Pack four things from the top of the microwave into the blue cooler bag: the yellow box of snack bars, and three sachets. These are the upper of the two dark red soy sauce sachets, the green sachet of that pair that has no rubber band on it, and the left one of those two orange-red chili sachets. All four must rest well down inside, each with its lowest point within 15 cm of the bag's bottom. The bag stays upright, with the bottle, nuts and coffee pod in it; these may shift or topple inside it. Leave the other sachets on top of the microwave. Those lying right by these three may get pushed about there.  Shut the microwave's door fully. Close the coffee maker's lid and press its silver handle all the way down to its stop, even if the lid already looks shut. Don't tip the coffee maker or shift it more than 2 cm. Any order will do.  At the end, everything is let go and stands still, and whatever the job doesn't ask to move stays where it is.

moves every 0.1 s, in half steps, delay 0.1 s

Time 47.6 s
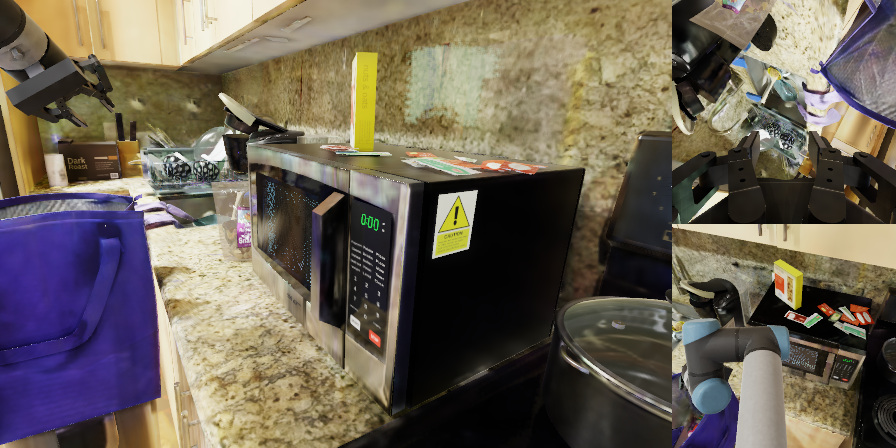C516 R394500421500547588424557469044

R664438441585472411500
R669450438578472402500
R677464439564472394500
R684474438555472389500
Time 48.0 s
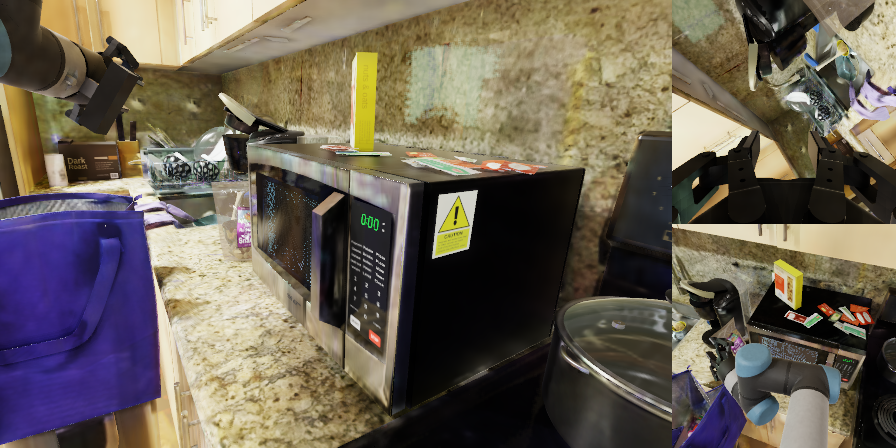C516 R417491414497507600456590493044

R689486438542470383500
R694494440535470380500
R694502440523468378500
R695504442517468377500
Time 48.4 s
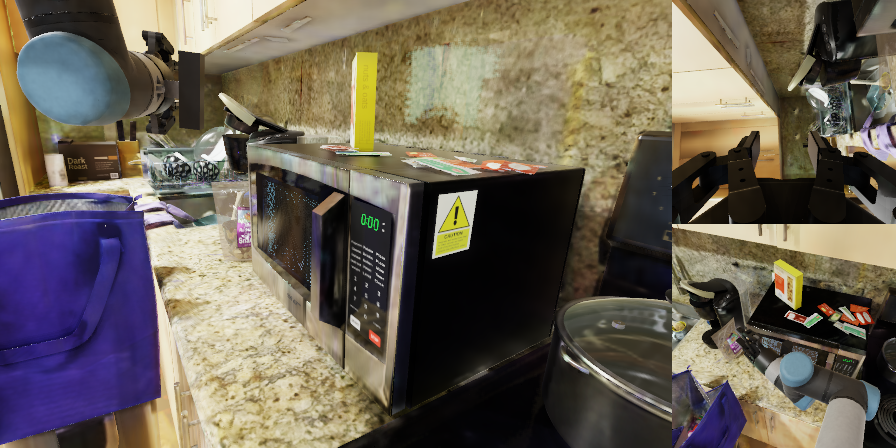C516 R439488408484492598503600508044

R695506444508466378500
R695506444501466378500
R694508446495464377500
R693510448491464378500
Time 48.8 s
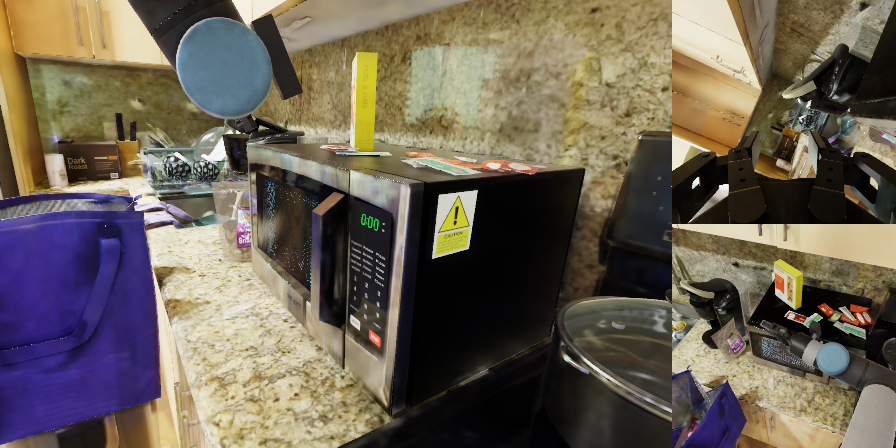C516 R462488402468501595549586515044

R686518456486462378500
R680524464482462379500
R669534477478460382500
R658540488475460385500
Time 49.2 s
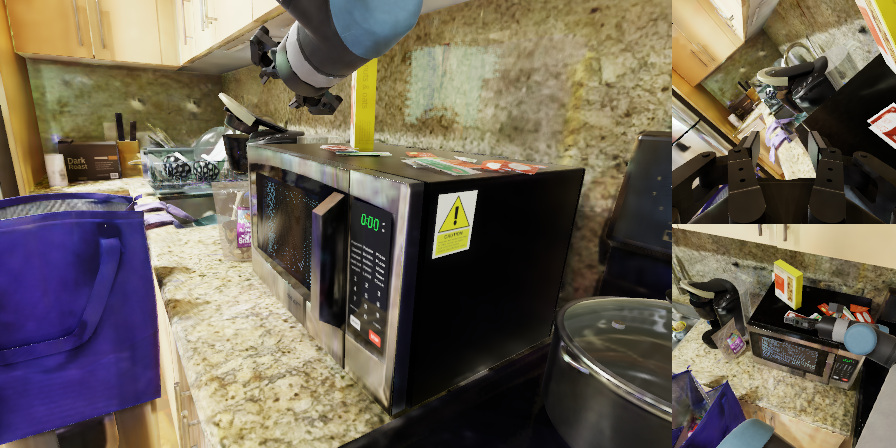C516 R483490398459526588582553523044

R641544498475462395500
R625546505476466404500
R602542509480472421500
R582536509484476433500
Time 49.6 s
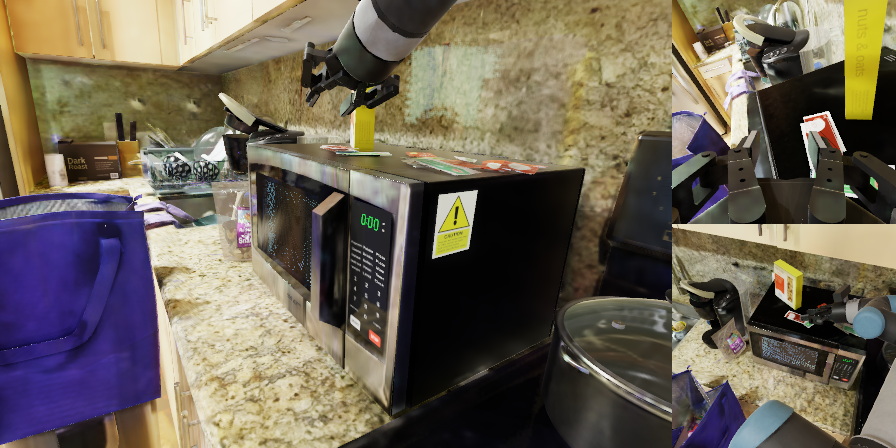C516 R500496397463551578593517533044

R557524508488484454500
R536516506492490471500
R520508504496494483500
R510504502499498491500
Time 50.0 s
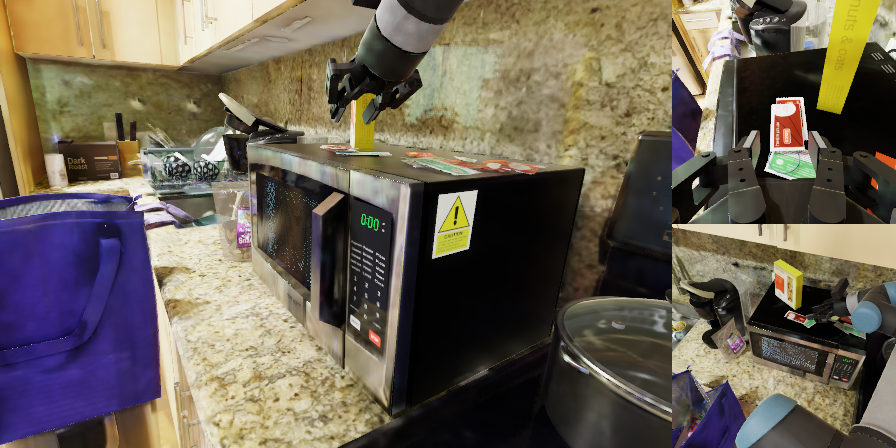C516 R506499398468561573592502538044

R504502500
R502500501
hold
hold
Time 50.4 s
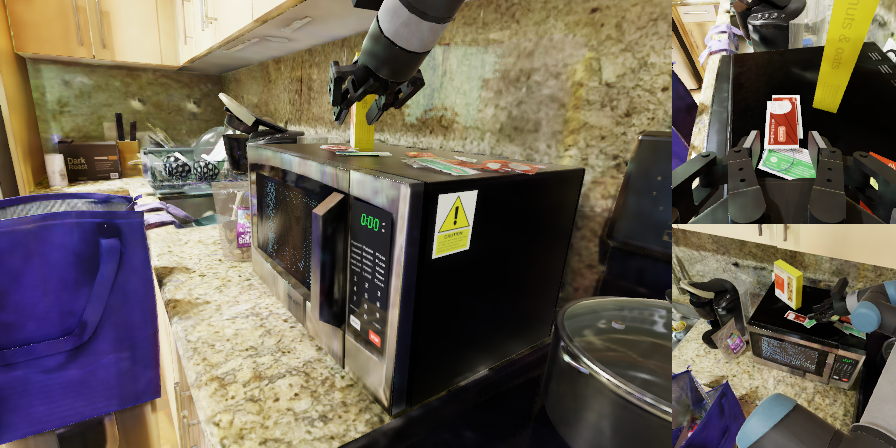C516 R507499399469561573592500539044

hold
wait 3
R493512512
R485526526
R480544539
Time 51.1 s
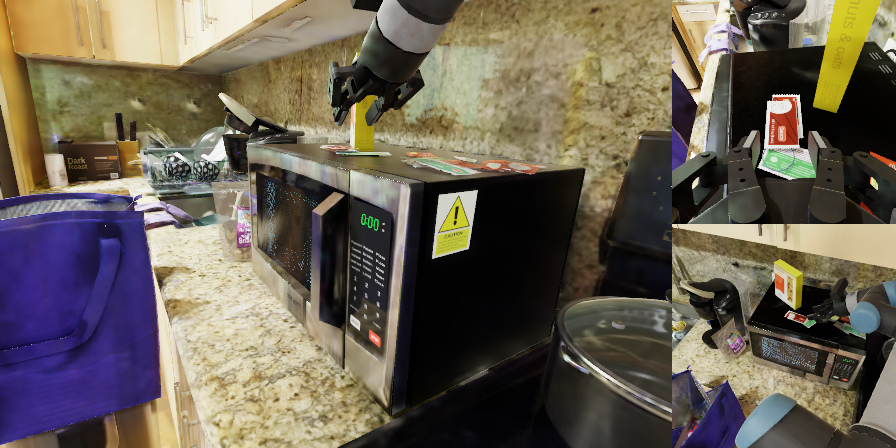C516 R506500399469561573592500539044

R476556549500498500500
R478556545
R482554540
R488542530
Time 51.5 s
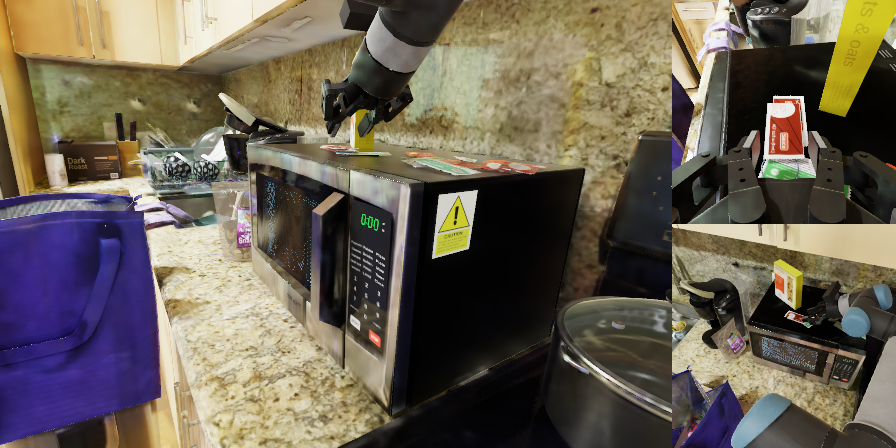C516 R503506404469562573592500539044

R493530519
R497522512
R500516506
R501512503
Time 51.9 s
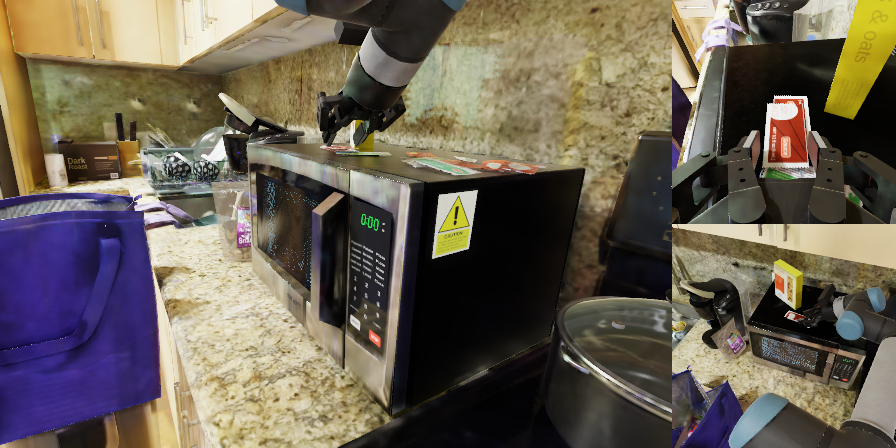C516 R502508406469562573592499540044

R501510503
R502508501
R502506501
R502504501
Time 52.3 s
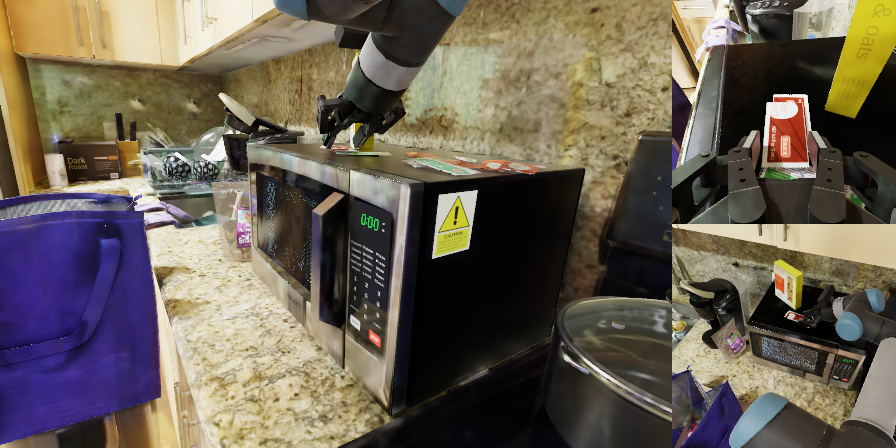C516 R502509407469561572592500540044

hold
hold
hold
hold
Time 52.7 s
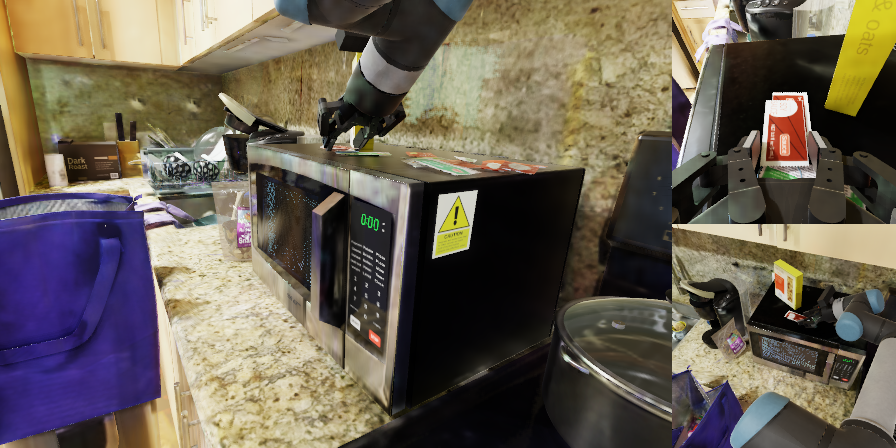C516 R502510407469561572592500540044

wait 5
R500496500500500500460
R500498500500500500460
R500498500500500500460
hold
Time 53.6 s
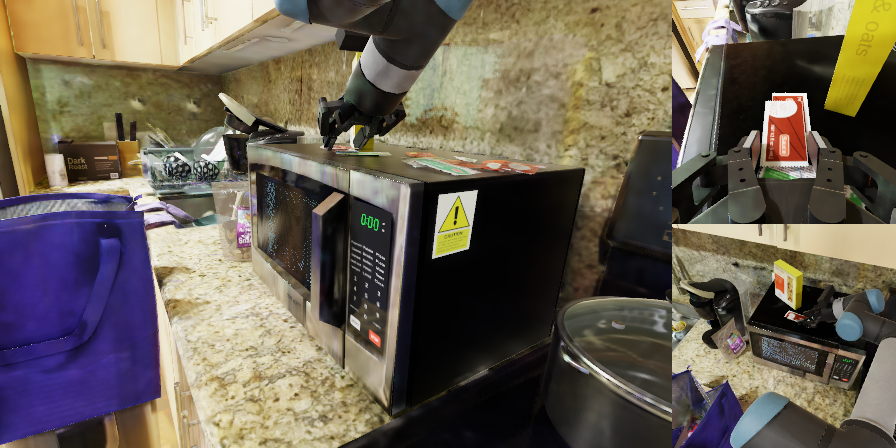C516 R502510407469561572592500540035

R500498500500500500465
R500500500500500500467
R500500500500500500468
R500500500500500500468
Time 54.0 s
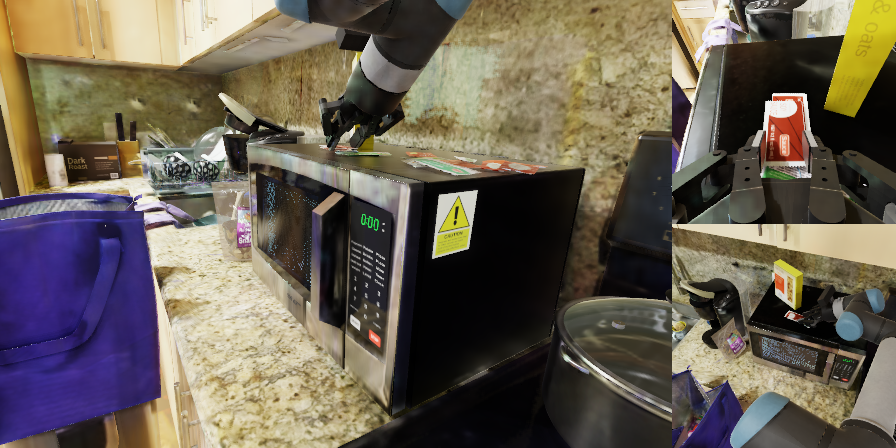C516 R502509407469561572592500540032

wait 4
R501484498
R501470496
R502450494
R503436493
R503444493
R503458493
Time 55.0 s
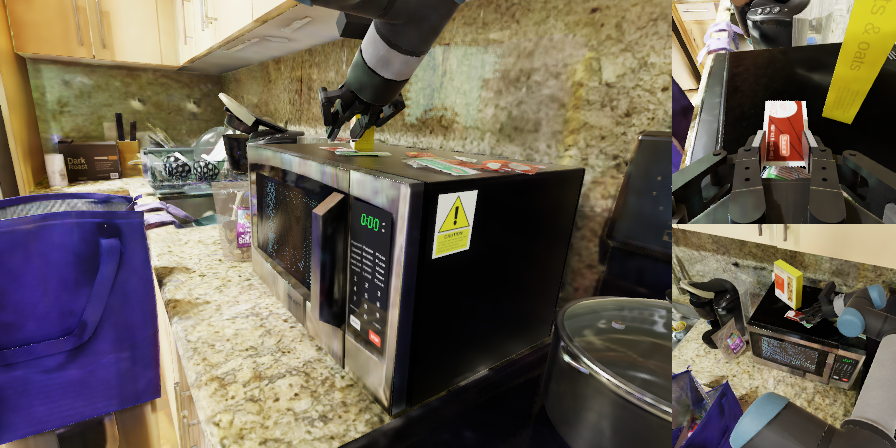C516 R502504407468561572592501540032

R502474494
R502486494
R502492494
R501494496
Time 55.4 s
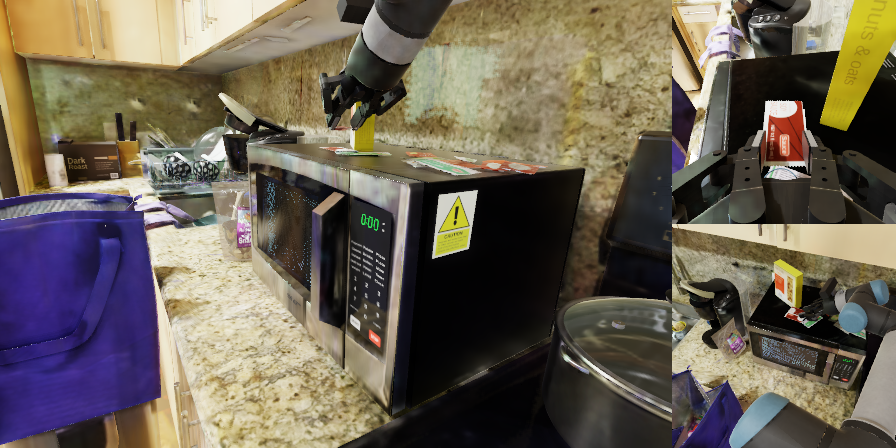C516 R502501406468561572592501540032

R501498496
hold
hold
hold
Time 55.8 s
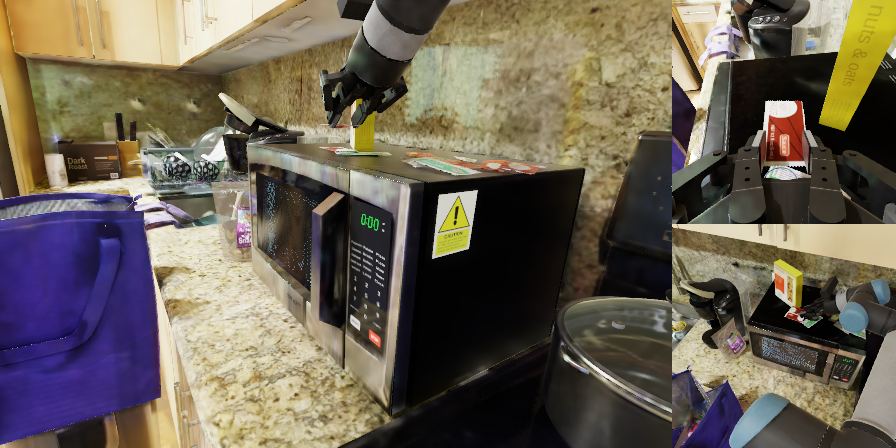C516 R503500406469561573592500540032

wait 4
R471490486508500512490
R442476473517502522490
R395460462532506543490
R356448455543510558490
R317450472554518575490
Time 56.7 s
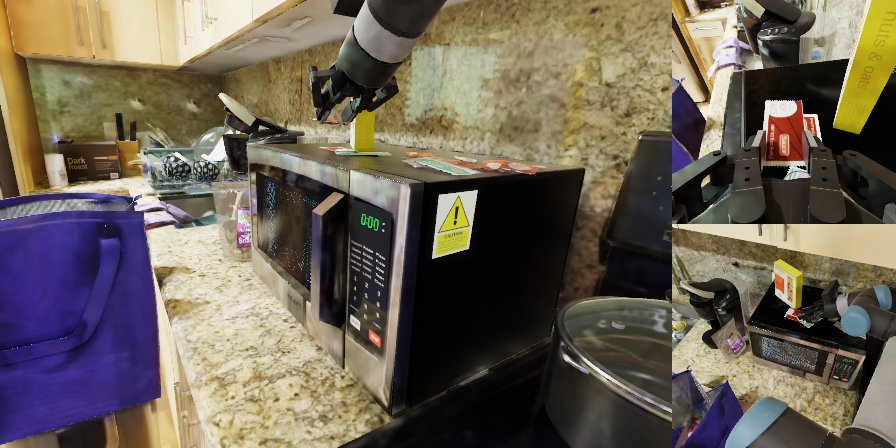C516 R494498402463551578592507539032

R293454490560526587490
R279462515557536594490
R272472532551542598490
R287480538538544593490
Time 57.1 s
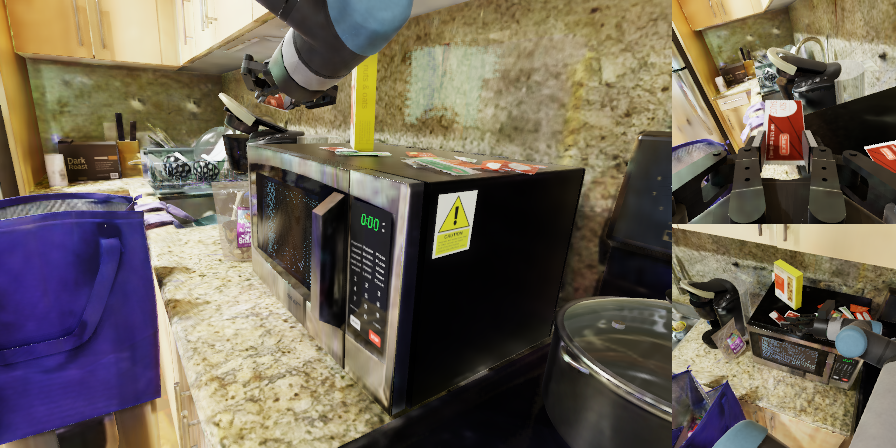C516 R469492402460516590589532534032

R325488533524538574490
R322494536515540575490
R313498542498542575490
R294500547488546579490
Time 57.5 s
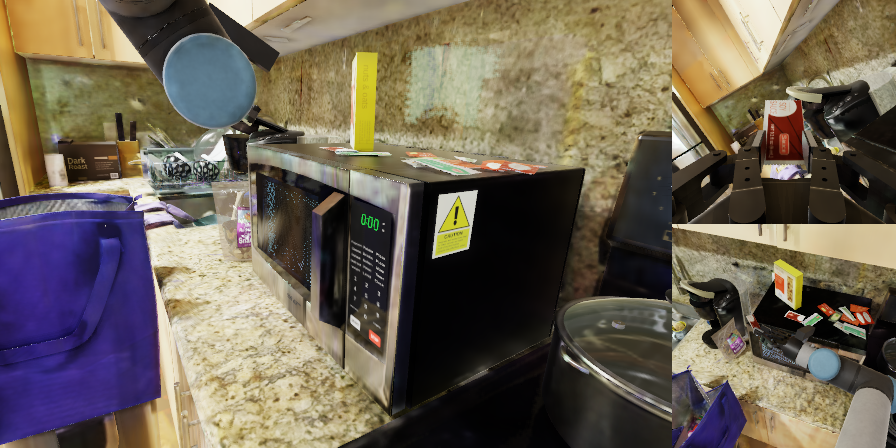C516 R446490407474494596578557525032

R282508551468546586490
R275518550450544592490
R287532548432540594490
R297542544421536595490
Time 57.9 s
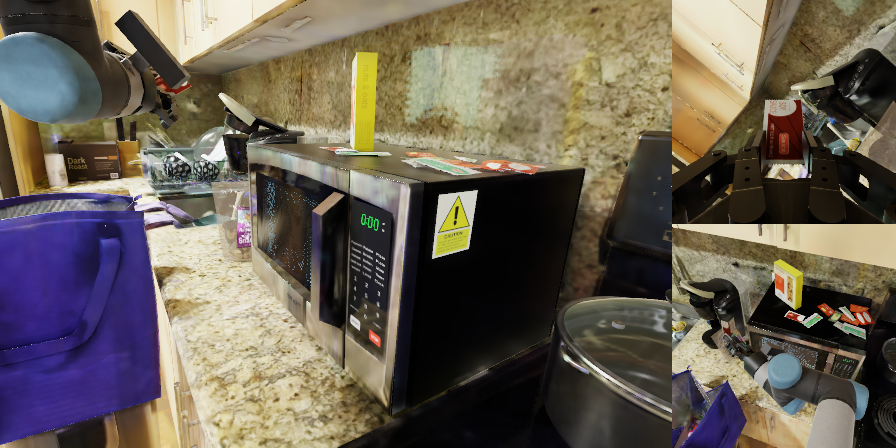C516 R420490414494500600554584503032

R318552539413534594490
R333556535407534592490
R354562532404538589490
R367568531404542584490
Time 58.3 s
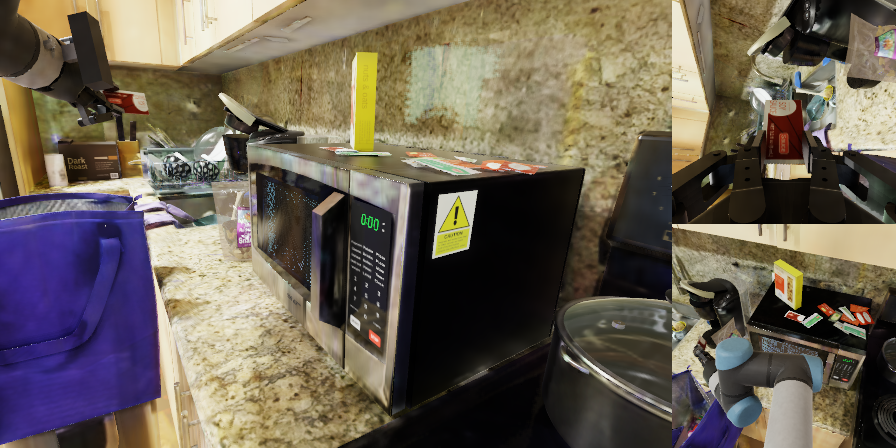C516 R399496419501535594514593465032

R376572530400548577490
R382576530398554567490
R384584531394562555490
R386592532392568543490
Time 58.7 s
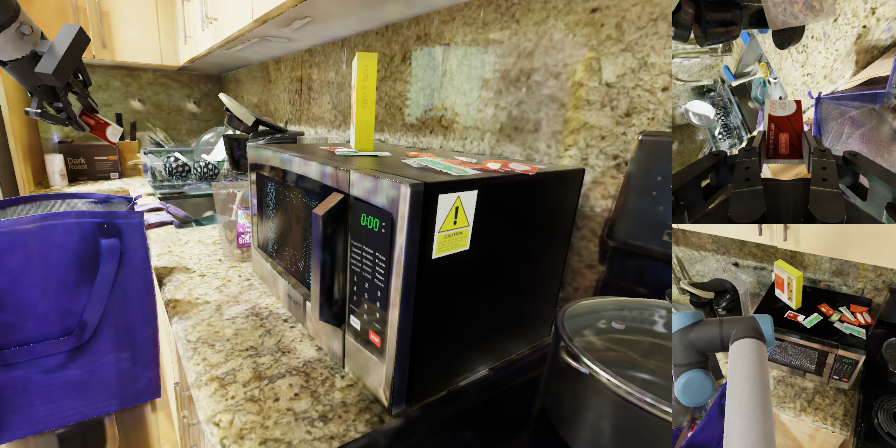C516 R385505423500570571476569432032

R402618525407582538490
R416642520421596535490
R443666514446602532490
R462682509466604532490
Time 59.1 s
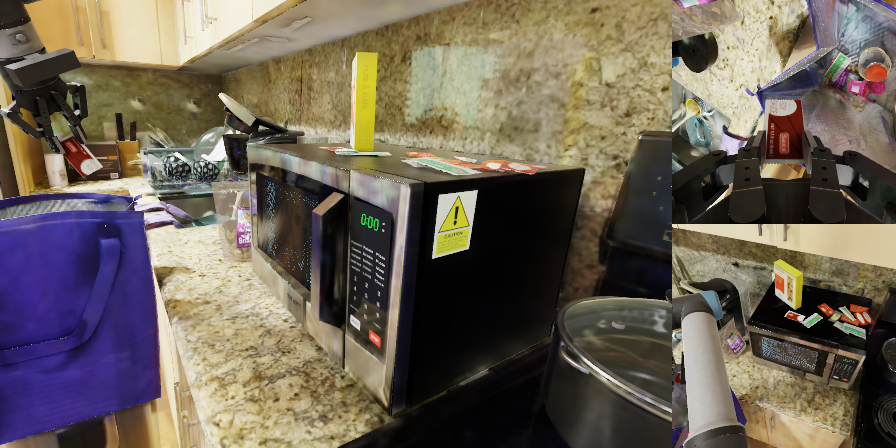C516 R374520426505592538441534426032

R477698508482582523490
R486710509491560516490
R490720509496536509490
R492724510498520506490
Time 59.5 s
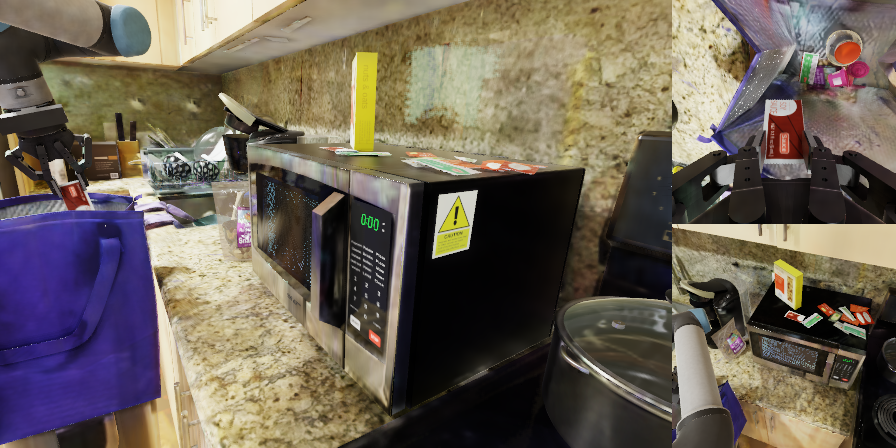C516 R371543428507595530418523448032

R494728510499510502490
R494728510
R494728510
R494728509
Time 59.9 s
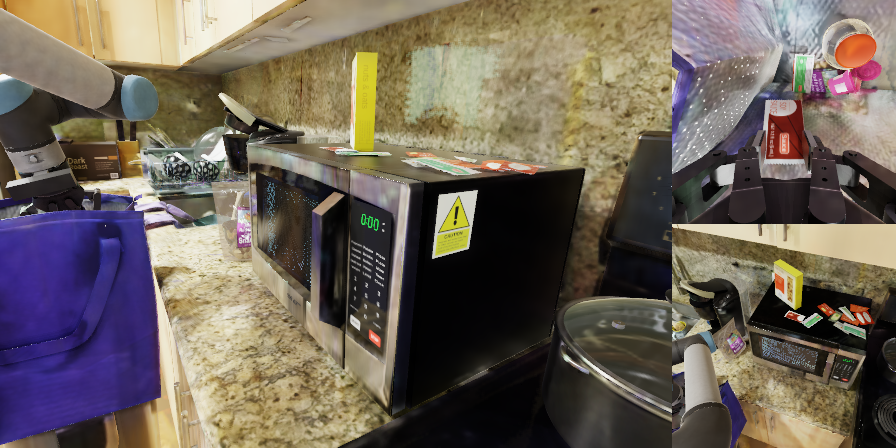C516 R371566429508595530415522452032

R493712508
R493698506
R494666504
R494638504
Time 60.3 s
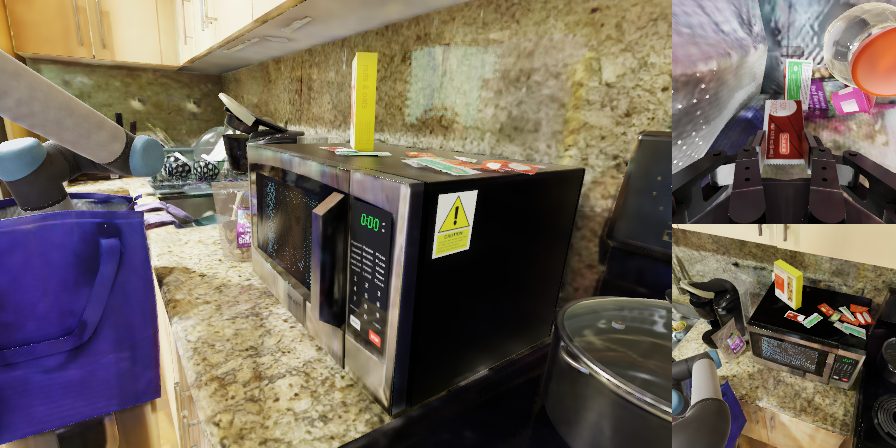C516 R371594431508595530415522452032

R496596500
R496564500
R494538498
R494522498
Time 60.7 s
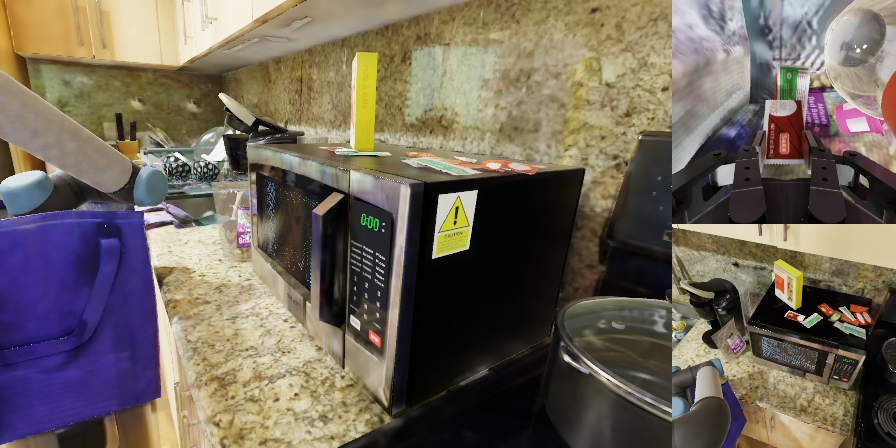C516 R370604431508595530415522452032

R495514496
R497510497
R497508497
R497506497
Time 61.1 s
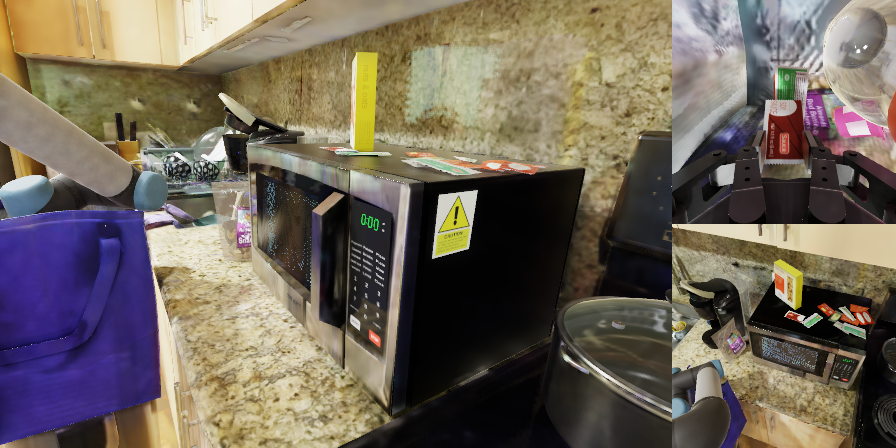C516 R370606431508595530415522452032

hold
hold
hold
hold
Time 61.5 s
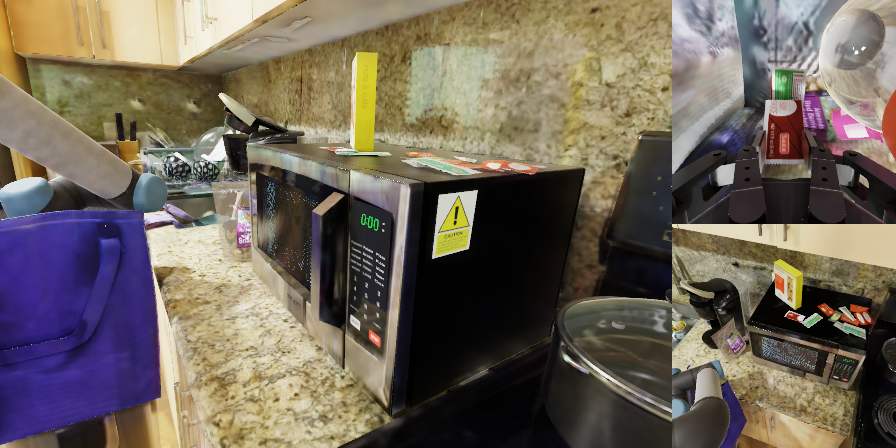C516 R370606431508595529415522452032

R501498503500500500514
R501498503500500500512
R501498503500500500512
R501498503500500500512
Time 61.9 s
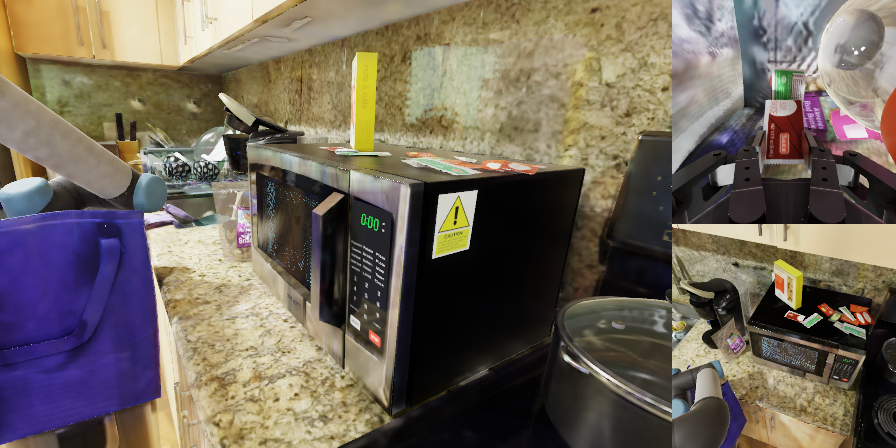C516 R370606431508595529415522452032

R501498503500500500512
hold
hold
hold
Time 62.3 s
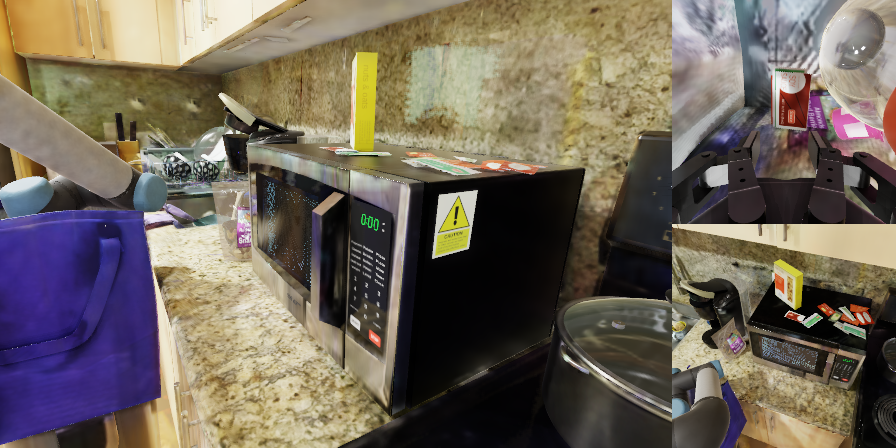C516 R370606431508595529415522452044

hold
hold
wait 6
R501462496500500500520
R502422494500500500520
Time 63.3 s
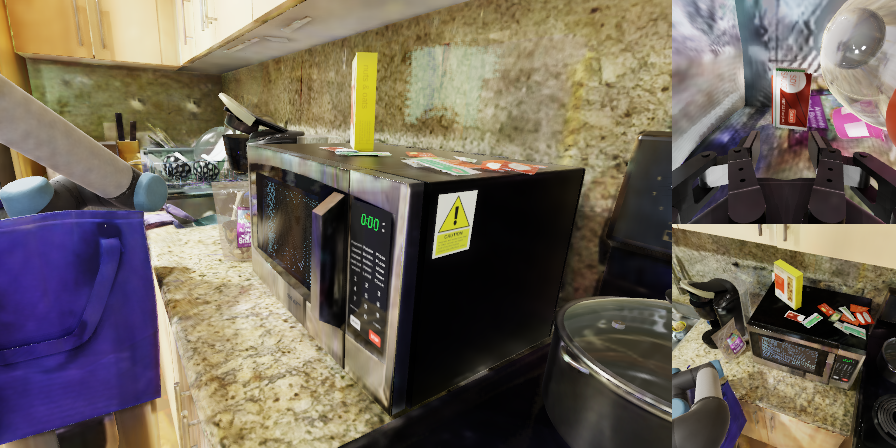C516 R370606431508595529415522452044

R503368493500500500520
R504324489500500500520
R504288489500500500511
R505266487
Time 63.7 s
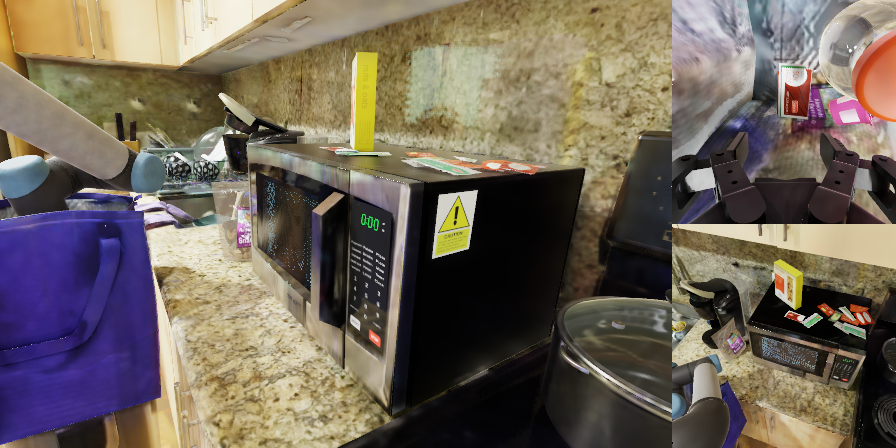C516 R370591430508596528415521451064

R505252487
R505246487
R505244487
R505242487504500501500
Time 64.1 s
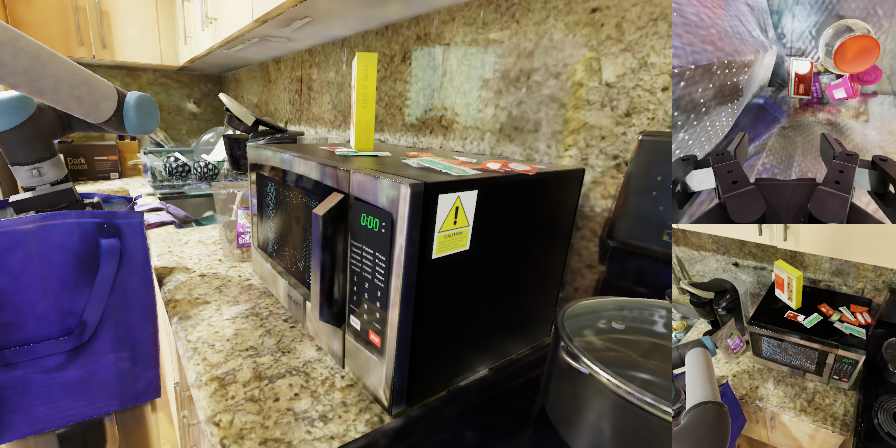C516 R370566429508596528415521451064

R505240487510500502500
R506240490517502505500
R527258485546506508500
R549278481573508512500
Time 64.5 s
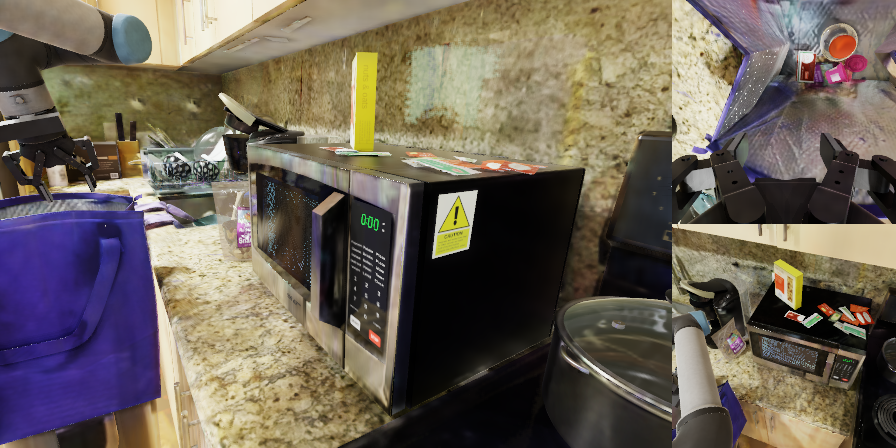C516 R371532427506594532415522452064

R572314475597508511500
R588346468612508506500
R601370463620502496500
R607386459624498487500
